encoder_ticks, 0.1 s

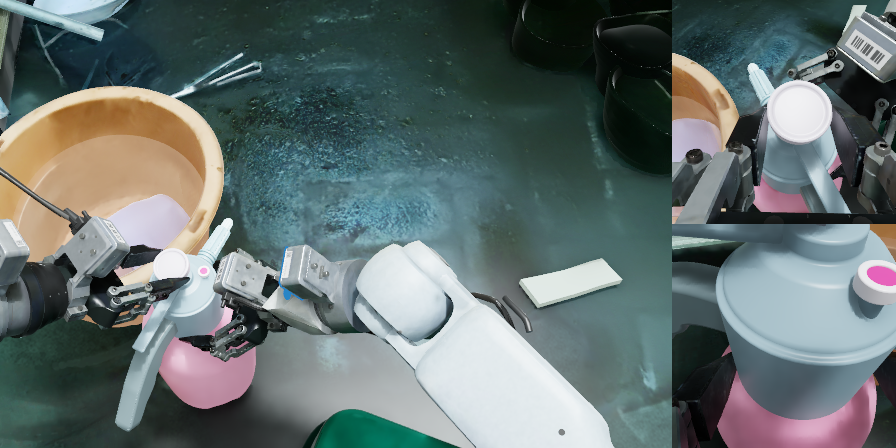R joints -32 74 -17 72 6 -16 -43, 516 140 229, 22 80 -56, 97 -21 9, 82. L joints 43 -32 4 -103 -39 31 30, 512 147 341, 46 -63 -62, -81 -59 0, 38. Camera 95 -18 1179, 49 -1 -87, -3 -100 0
1681,2890,1852,2871,2116,1864,1558,82,2532,1686,2089,878,1600,2404,2394,38

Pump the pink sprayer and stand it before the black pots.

1680,2891,1853,2872,2116,1864,1558,51,2521,1721,2053,828,1558,2451,2399,20
